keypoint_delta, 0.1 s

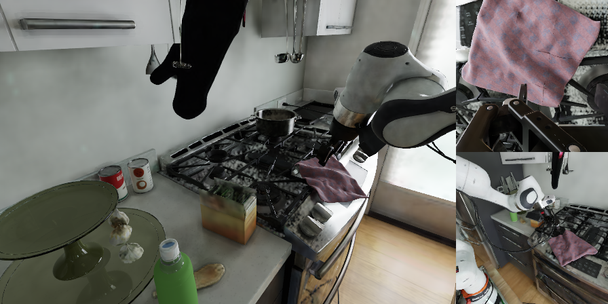R 301 336 633, 0 90 44, -80 27 -54, 74. Camera 504, -2 44 90, 100 3 0

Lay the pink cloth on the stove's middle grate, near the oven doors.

R466518521509482517503497519
